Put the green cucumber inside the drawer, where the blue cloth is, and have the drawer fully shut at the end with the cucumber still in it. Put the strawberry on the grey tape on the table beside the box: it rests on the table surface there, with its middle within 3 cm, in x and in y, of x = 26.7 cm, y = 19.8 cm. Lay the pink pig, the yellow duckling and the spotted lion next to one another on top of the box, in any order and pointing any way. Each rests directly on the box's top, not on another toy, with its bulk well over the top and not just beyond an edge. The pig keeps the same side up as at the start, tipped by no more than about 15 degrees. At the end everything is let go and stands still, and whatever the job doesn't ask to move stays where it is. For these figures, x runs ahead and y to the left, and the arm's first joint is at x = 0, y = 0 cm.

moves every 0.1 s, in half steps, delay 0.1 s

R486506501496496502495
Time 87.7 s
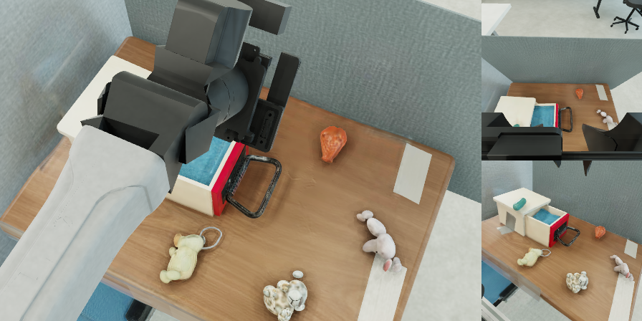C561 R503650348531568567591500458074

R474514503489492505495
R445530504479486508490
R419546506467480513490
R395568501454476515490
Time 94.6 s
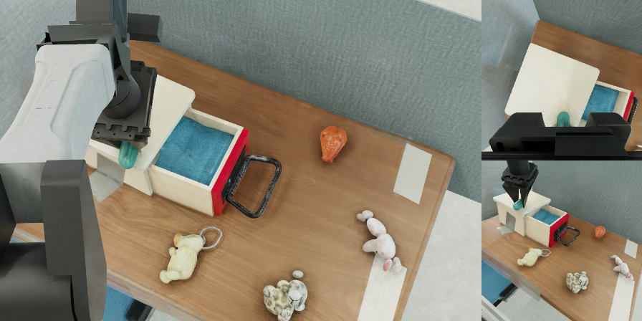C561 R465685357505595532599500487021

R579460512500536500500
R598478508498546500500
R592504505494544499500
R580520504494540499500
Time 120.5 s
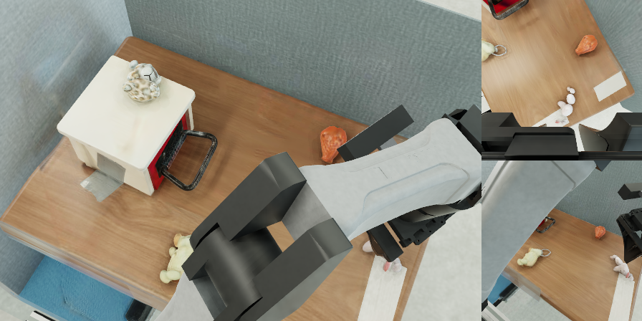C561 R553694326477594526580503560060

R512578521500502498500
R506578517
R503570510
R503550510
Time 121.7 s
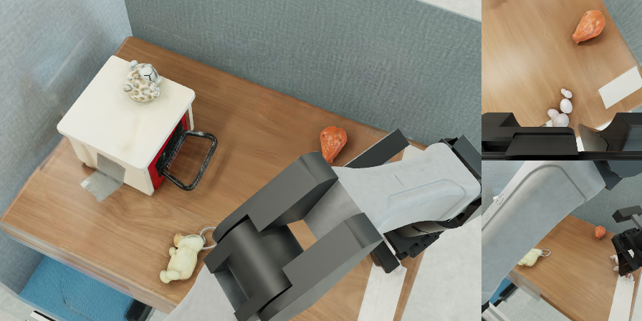C561 R556709328479594527581501559060

R490512503
R490508503
R494504503
hold
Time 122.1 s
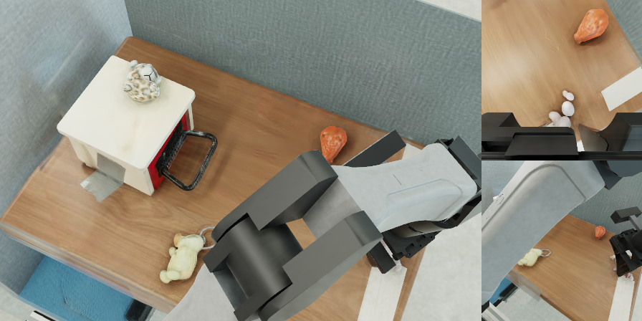C561 R555711328478594526581502559060

hold
hold
hold
R500498498500500500495
R500498498500500500495
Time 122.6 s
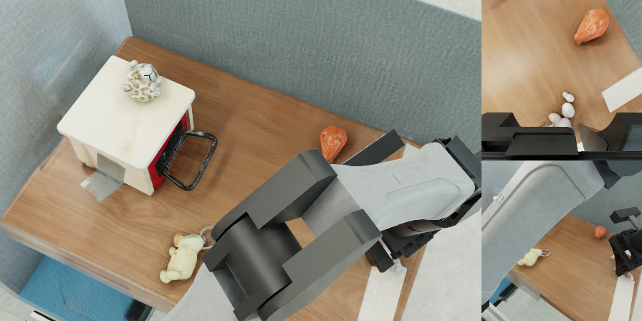C561 R555711328478594526581502559059

R500498498500500500490
R500498498500500500490
R500498498500500500495
R500498498500500500490
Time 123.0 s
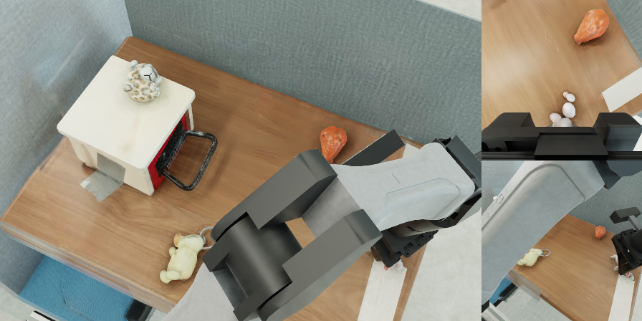C561 R555711328478594526581502559041

R500498498500500500490
R500498500500500498490
R500498500500500498490
R502498500500500498490
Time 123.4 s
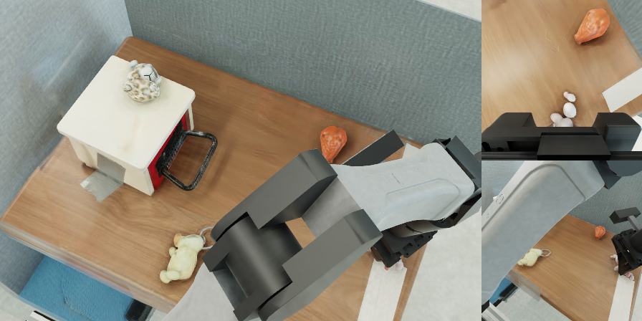C561 R554711328478594526581503559029

R506494501500500498490
R506494503502500498495
R506494503500500498495
R506494503500500498495
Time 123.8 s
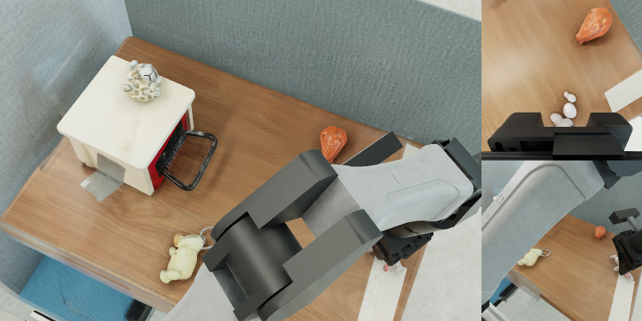C561 R554712328478594526581503559023

R506494503500500498505
R506494503
R506494503
R504476500
R500458498
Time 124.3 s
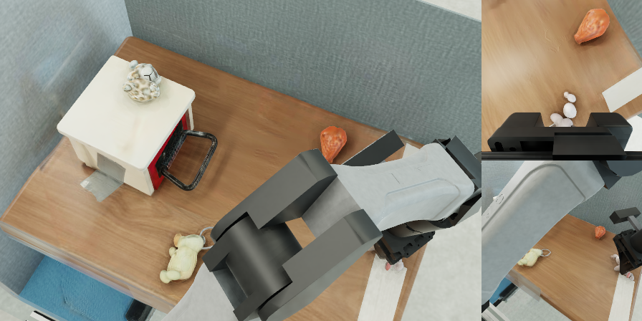C561 R555711328478594526581502559023

R496444496
R491434493
R465420492500504500500
R439414492500510500500
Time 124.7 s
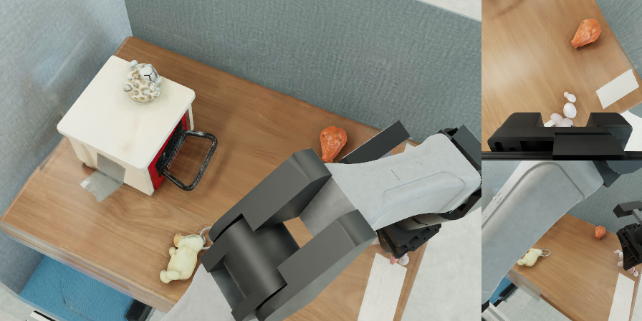C561 R555705328479594527581502558023

R397408504500518502500
R365412518498524504500
R348420535497530506500
R347428541497536506500
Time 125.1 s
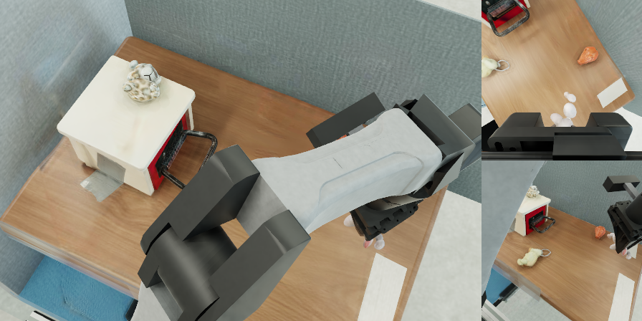C561 R541689330482594529585500553023

R355436541498542504500
R361442542498546504500
R361448544498548504500
R361450546498550504500
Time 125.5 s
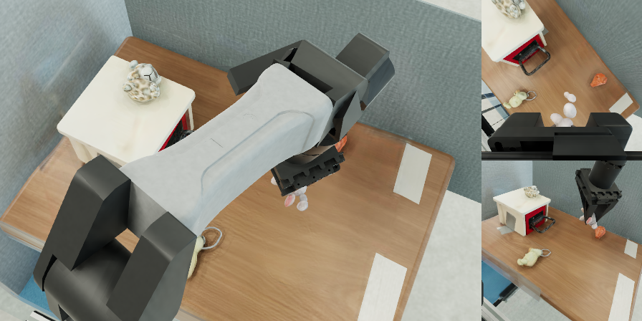C561 R517677339486594531591500541023

R358456548496552504500
R360458548496554504500
R364462550496556504500
R368458557498556500500
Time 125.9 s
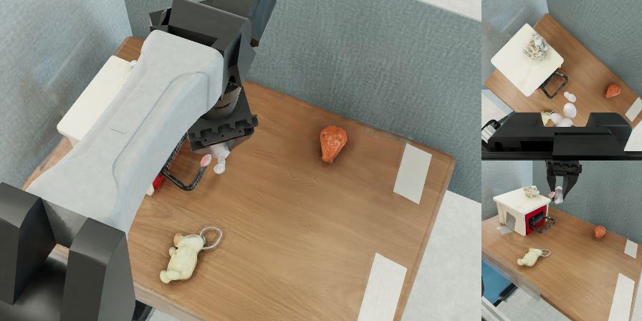C561 R492669348491595531597500526023

R369460561500558500500
R367474563496558502500
R373504563492558503500
R377524562488556501500
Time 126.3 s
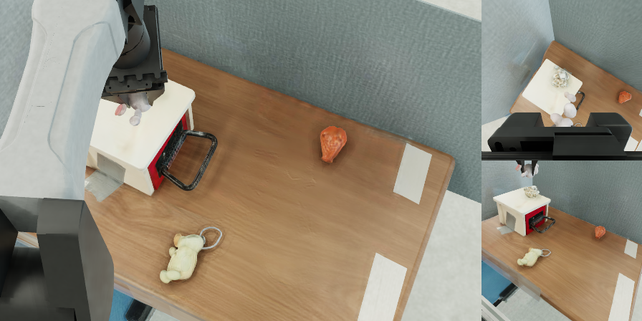C561 R469660361498593537600500507023

R406552555488550501500
R433570549490542499500
R471586531492532497500
R495594526496522498500
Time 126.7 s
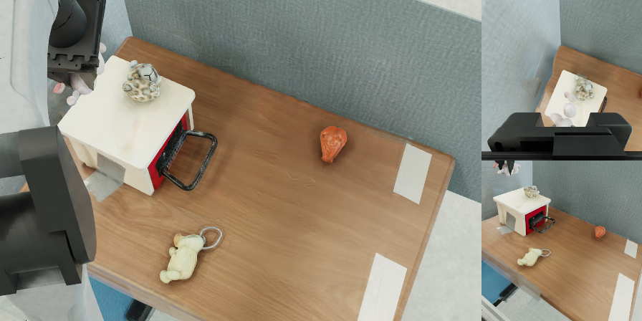C561 R451667370503595532599500489023

R504588517500514498500
R503584510500508498500
R503568512
R503554514
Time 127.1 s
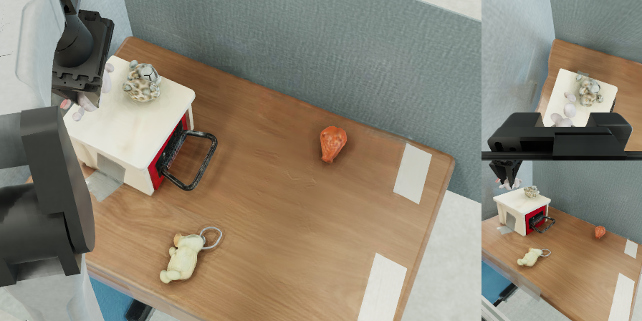C561 R451678370506595530598499482023

R501542514
R501540508
R504534504
R504532500
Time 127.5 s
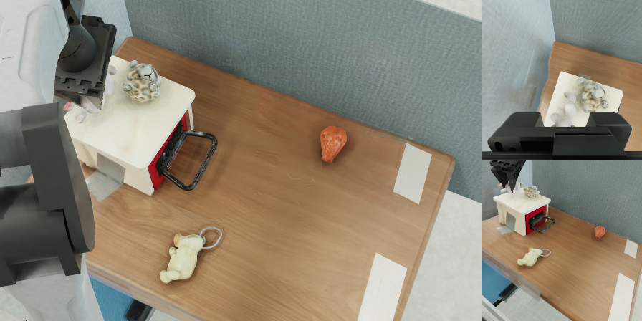C561 R451681372506594533598500482023

R504528498
R504528496
R505528494
R503526494
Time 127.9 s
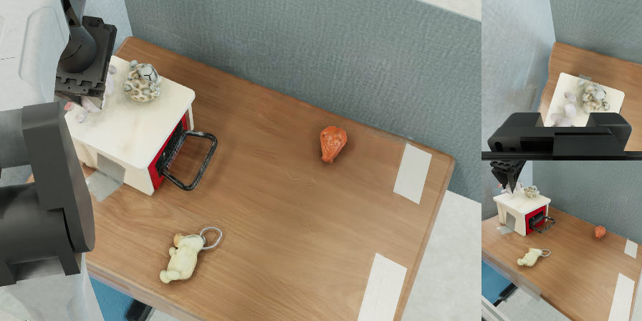C561 R451682373506594534598500482023

R502516496
R502506500
hold
hold
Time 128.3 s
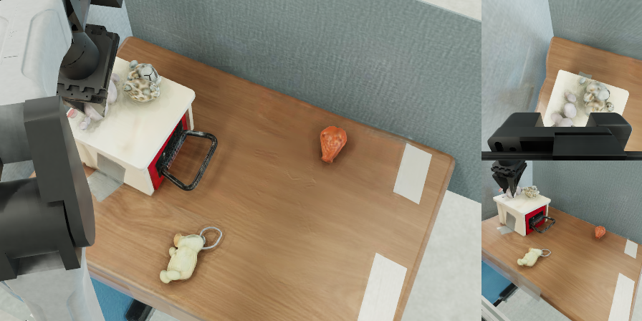C561 R451685372507595531598499481023

hold
hold
hold
R500498498500500500520
R500498498500500500520
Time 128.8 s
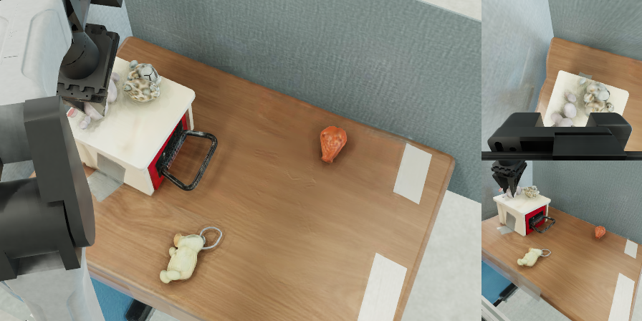C561 R451685372507595532598499481026

R500498498500500500514
hold
hold
hold
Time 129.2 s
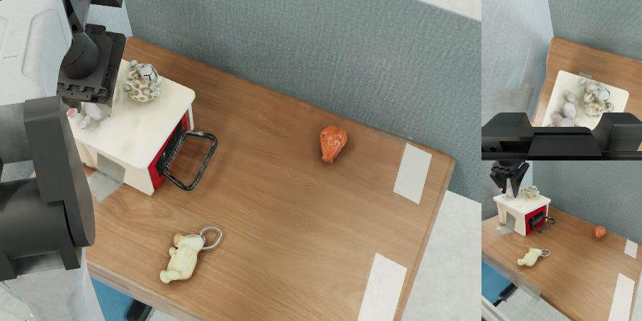C561 R451685372507595531598499481042

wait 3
R500476500
R500454500
R502426498
R504404496
R522422462502502500500
R540448424
